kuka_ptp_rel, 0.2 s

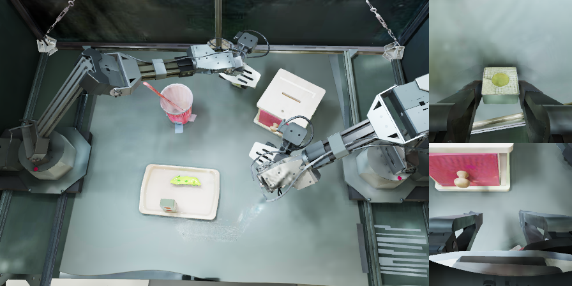R joints 16 13 27 -28 83 150, 19 -193 74, 58 -32 -75, -49 -87 -2, 45. L joints 23 47 -28 20 53 -49, 290 -68 28, 38 -20 -91, 46 89 0, 37. Camera -317 -21 955, 38 2 -92, 3 -100 -1

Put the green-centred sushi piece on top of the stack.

R: GRIP(45.8)
L: PTP_REL {A1 -0.02, A2 -0.36, A3 0.05, A4 -0.05, A5 0.18, A6 0.04}
L: GRIP(0.0)
